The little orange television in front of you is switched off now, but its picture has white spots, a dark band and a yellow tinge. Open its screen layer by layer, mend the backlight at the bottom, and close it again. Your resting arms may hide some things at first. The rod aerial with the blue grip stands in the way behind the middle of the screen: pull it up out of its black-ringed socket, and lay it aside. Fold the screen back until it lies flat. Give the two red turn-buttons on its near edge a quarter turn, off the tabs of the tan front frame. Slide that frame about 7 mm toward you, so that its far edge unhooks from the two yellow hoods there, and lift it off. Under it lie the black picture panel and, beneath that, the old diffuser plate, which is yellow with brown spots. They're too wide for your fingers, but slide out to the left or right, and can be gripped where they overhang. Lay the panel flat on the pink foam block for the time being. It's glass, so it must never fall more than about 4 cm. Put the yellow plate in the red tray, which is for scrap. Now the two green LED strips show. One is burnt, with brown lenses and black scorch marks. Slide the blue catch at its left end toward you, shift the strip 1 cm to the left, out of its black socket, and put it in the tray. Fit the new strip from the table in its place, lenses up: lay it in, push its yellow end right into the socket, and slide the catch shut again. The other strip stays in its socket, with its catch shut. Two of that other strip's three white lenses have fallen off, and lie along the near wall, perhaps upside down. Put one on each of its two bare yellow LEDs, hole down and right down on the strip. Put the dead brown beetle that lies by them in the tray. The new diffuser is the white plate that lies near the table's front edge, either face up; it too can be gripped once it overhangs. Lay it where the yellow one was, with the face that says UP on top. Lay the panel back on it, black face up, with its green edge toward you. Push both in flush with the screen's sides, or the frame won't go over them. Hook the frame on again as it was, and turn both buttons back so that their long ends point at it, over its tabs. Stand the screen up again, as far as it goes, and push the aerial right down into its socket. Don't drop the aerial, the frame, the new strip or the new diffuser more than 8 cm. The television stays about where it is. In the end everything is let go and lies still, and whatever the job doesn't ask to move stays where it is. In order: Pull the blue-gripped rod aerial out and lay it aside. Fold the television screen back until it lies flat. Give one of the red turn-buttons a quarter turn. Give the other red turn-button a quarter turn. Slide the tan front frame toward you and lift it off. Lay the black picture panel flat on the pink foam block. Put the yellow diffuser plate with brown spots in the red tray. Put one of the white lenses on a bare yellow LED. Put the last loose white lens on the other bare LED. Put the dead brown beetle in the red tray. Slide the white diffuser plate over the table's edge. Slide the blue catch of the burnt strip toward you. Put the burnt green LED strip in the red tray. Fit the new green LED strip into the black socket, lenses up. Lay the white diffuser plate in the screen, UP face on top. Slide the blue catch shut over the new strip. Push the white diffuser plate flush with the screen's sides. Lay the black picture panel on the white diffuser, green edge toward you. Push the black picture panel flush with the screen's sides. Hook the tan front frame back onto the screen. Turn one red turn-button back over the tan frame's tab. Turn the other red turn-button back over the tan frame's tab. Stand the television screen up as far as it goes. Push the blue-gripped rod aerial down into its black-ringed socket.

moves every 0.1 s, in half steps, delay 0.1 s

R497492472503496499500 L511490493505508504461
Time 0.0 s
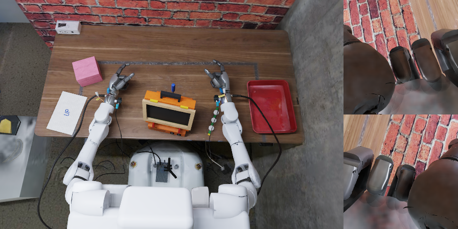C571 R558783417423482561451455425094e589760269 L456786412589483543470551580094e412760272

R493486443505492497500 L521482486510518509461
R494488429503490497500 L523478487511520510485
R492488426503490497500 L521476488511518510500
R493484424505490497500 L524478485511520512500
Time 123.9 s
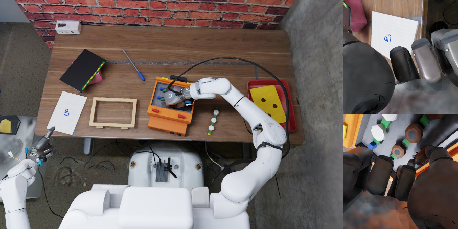C571 R510791367502600509595501469026e602719305 L365788327556531577455589497092e393729200

R500482506
hold
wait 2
R530490504501506498500
R558484508500514494500
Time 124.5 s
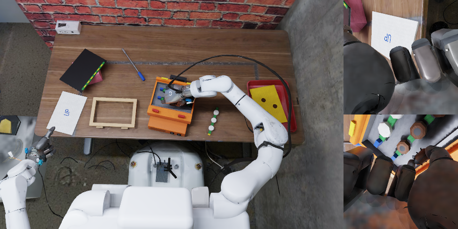C571 R511788368502600510595501469026e603717305 L365788327556531577455589497092e393729200

R573480513500520494500
R544486506501512496500
R547492505499512496500
R557492506497516495500
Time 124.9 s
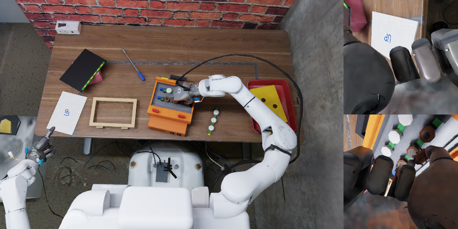C571 R523785370507599509591497459026e609714300 L365788327556531577455589497092e393729200

R575490514497520495500
R548492507499512497500
R548498507499512497500 Le495490496
R556500510497516495500 Le495488496
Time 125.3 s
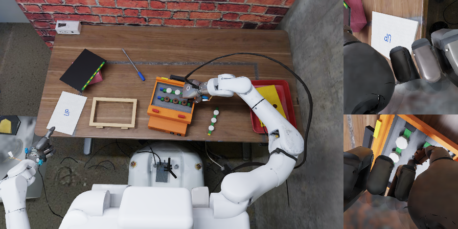C571 R535783372511599507586494450026e613711296 L365788328556530577455589497092e393729200

R575500516496520492500 L499502496
R548498509497512497500 L499504496
R549502512499512497500
R560504515497516497500
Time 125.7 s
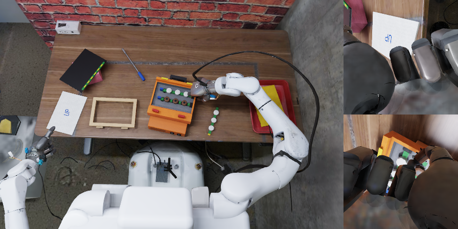C571 R545783374515599504581490442026e616710293 L365788327556531577455589497092e392728200

R576508518495520496500
R549506512497514497500
R547508511499512497500
R556510514497514497500
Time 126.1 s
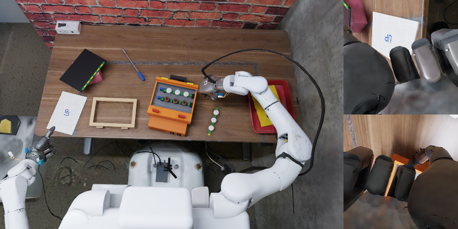C571 R556784377518598500574487434026e617709291 L365788327556531577455589497092e392728200

R576514518496518494500
R549510512497512497500
R547510511499510497500
R558512515499512497500
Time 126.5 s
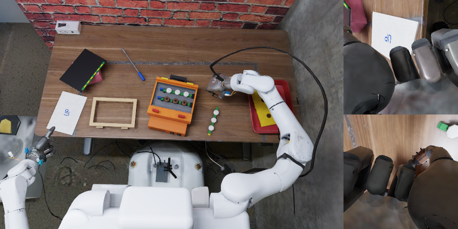C571 R567786380520598497568484428026e618708290 L365788327556531577455589497092e392728200

R576518518497518495500
R551512512497512495500
R548512509499510496500
R556514514499512496500
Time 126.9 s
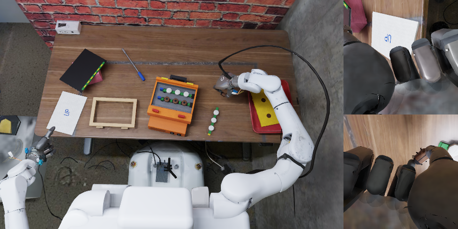C571 R579789383522597494560481422026e618708290 L365788327556531577455589497092e392728200

R572518517500516494500
R549512512499510496500
R545510510501510496500
R557512512502512494500
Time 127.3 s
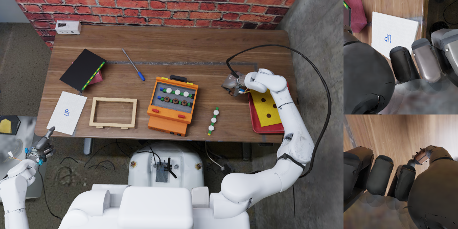C571 R590791385525596492553479418026e618708290 L365788327556531577455589497092e392728200

R573516515502514492500
R552512508501510496500
R550508508503510497500
R560508509504512493500
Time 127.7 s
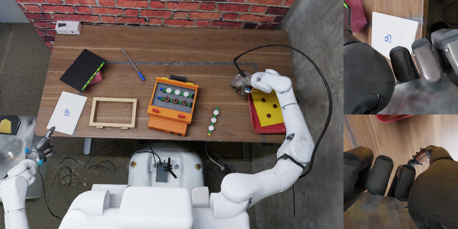C571 R600793387528596491547479414026e618708290 L365788327556531577455589497092e392728200

R579510509505514491500
R549508505504508495500
R551504504506510496500
R561502507509512492500
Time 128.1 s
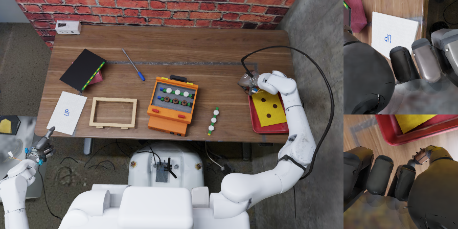C571 R612795389531595492540480410026e619708288 L365788327556531577455589497092e392728200

R580504505509514490500
R547504503504508493500
R548508501506508494500
R559512505511510493500
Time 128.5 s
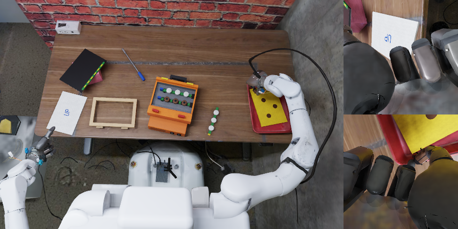C571 R623795391536593495532483407026e621708285 L365788327556531577455589497092e392728200

R568514499509512492500
R541532497504508495500 L506510527
R517548499 L514520555
R503542497 L517516552
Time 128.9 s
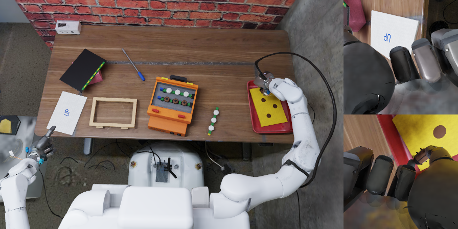C571 R634800391539592498525487404026e621710284 L365790331556532577455589496092e391730203

R497546495 L518516554
R500550500e488532505 L516520562
R497544497e489530503 L518514554
R496534494 L518514554
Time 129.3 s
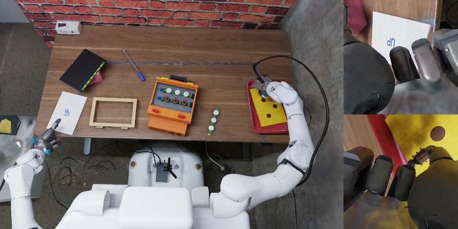C571 R634807391540592497525486404026e619713285 L368794340556532577455589496092e389734210

R500524500 L518520562501498498500
R500520500 L517514552
R498518499 L518512556
R499518497 L515520564
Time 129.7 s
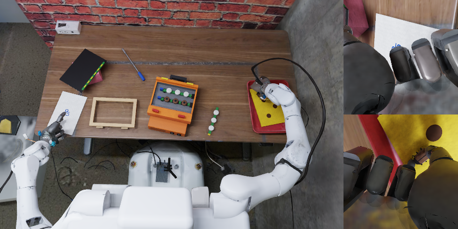C571 R634811391539592497525486404026e618716286 L371798351555531577455589495092e388738220

R499514497 L516514554
R499508497500500500514 L514514542
R498502499500500500513 L509520537
R498502499500500500506 L508520526
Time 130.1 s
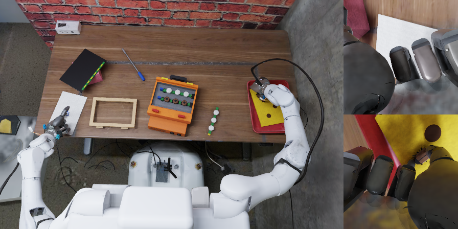C571 R634813391539592497525486404033e618716286 L373802360556531577456590496092e387741227

R498500499 L505516512
R498478499 L501514504
R500454500 L501516503
R501444503 L501514503
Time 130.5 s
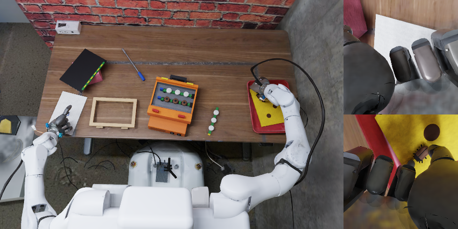C571 R633811390539592497525486404033e618716285 L374805361556531577456590496092e387742229

R501448504 L502514501
R499460504 L503516499
R499476502 L503514497
R499480504 L504514495
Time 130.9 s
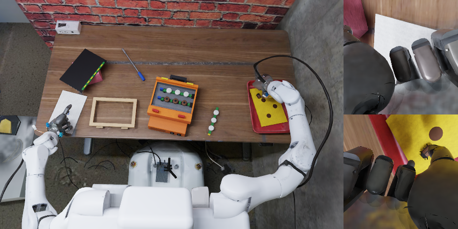C571 R634802391539592497525486404033e620712283 L373805362555530578455589498092e388743229

R499480502 L504514493
R499478502 L504514493
R499478502 L504514493
R499480502 L504514493
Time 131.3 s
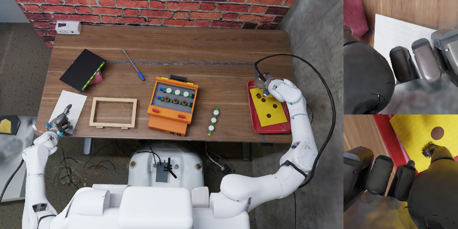C571 R634799391539592497525486404033e621711283 L373805362555530578455589498092e388743230

R499480502 L504514493
R499482502e499506496 L505514491
R499488502e499508497 L505514491
L504514493
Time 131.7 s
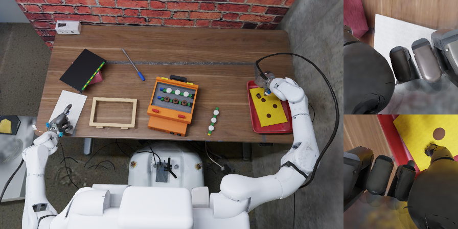C571 R634795391539592498525487404033e621711282 L373805363555530578455589498092e388743230

R498504499 L504514493
L505514491
L505514491
L505514491
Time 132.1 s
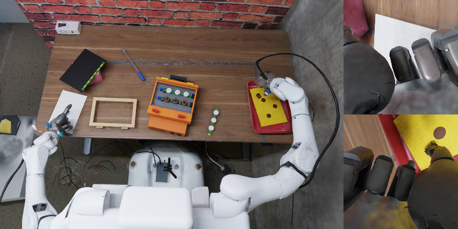C571 R634795391539592497525487404033e621711282 L373805363555530578455589498092e388743230

L505514491
L504514493
R470498495499502504484 L505514491
R442492492498506506484 L505516491
R423490492498508508493 L504516493
R447494493498504506500 L505516491
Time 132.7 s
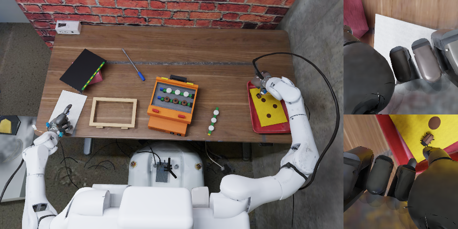C571 R626795390537593495522486404018e622711281 L373805363555530578455589498092e388743229

R447494493500502506500 L501516484
R442490492499506508500 L500516475
R425488490499504510500 L498516468
R449492494500502506500e499516491 L499516472
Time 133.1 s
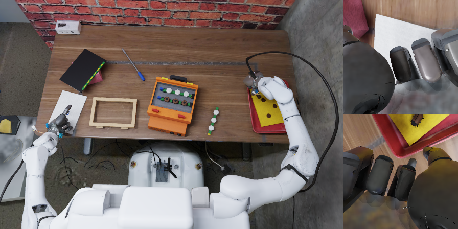C571 R613793389531595493520486403018e622713279 L373805361556529578456590498092e388742228

R449492494503502505500e499518489 L498516474
R437492494502504507500 L499516472
R418492492503502509500 L498516468
R445494495502500507500 L499516472
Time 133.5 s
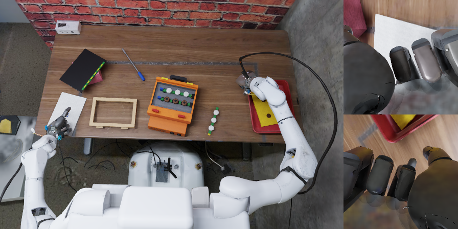C571 R601791388527596494518489402018e622715278 L372805358556529578456590498092e388741225

R446494493502500507500 L497516472
R439490495504502508500 L497516470
R420490493505498510500 L496516467
R444496492502498507500e493526496 L498516474
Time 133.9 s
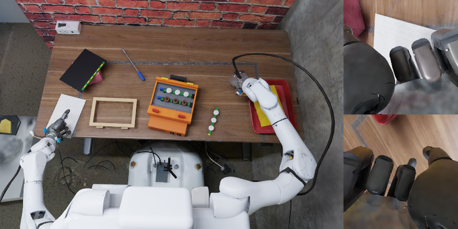C571 R592789387523597496518492402018e622716277 L372805355556529578456590498092e388741223

R446494493503498505500e490530497 L496516473
R436492496506500508500 L497516470
R422490496506498508500 L496516467
R445496495503498505500 L497516472
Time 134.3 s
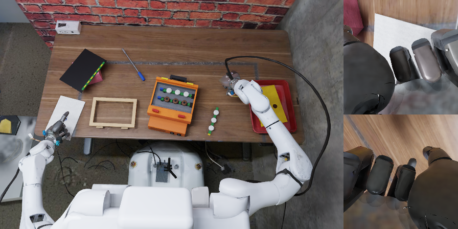C571 R578787386518598499519496402018e620721276 L371805352556529578456590498092e389740220

R445494495504498506500 L497516472
R437494494506498506500 L497516470
R420494493506496508500 L496516467
R445496495503498505500 L497516472
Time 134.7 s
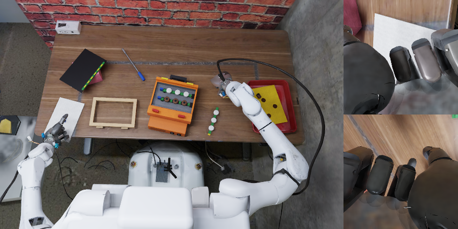C571 R566785386514599503521501402018e619724277 L370805348556529578456590498092e389739217

R446498493503498505500 L497516472
R435496494504498506500 L495516469
R418496492504496508500 L496516467
R444500492503496505500 L496516473
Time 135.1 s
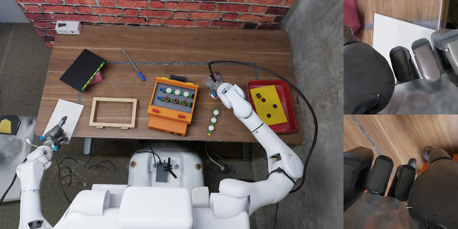C571 R554785385510599506522504402018e616728278 L369805345556529578456590498092e389738215

R445498495503498505500 L497516472
R436494496504500506500 L495516469
R418496492504496508500 L497516465
R443496494 L497516472
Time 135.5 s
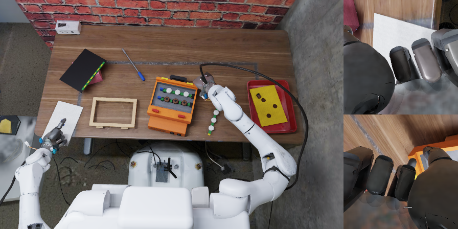C571 R542784384506599508523507403018e612733281 L369805342556529578455590499092e390737212

R447496495 L497516472
R436494496503500503500 L495516469
R416494494502498507500 L494516467
R443498494 L497516472
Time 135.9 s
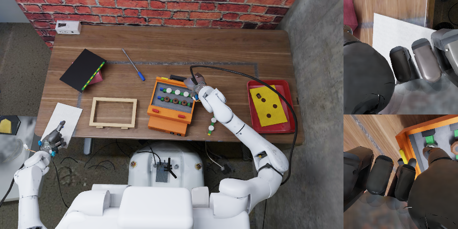C571 R532784383504599509523508403018e607737284 L368805340556529578456590499092e390736210

R444498497 L499516479
R438498497501502503500 L501516484
R418498492500500506500 L501516485
R444500492 L501516485
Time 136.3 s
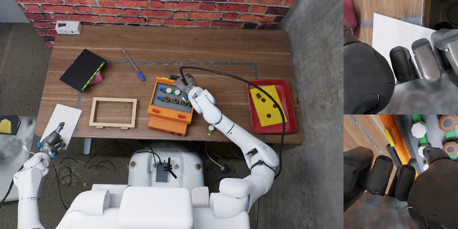C571 R518784382501600509522509403018e599742288 L368805338556529578455590498092e391735209

R445500495497502501500 L501508485
R439502495497504501500 L500498487
R418500492497502503500 L501492490
R446502493 L500492494
